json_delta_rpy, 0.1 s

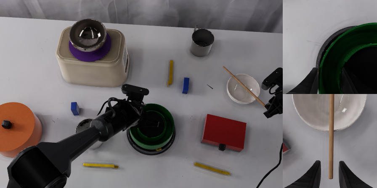R 421 -390 100, 18 16 -97, 67 -74 0, 23. L 353 51 83, 34 -7 -94, -21 -98 0, 30. Camera 5 6 981, 43 3 -90, 7 -100 0

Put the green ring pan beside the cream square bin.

{"right": {"grip": 0.24}, "left": {"position": {"x": 0.1, "y": -0.4, "z": -1.0}, "grip": 0.00}}
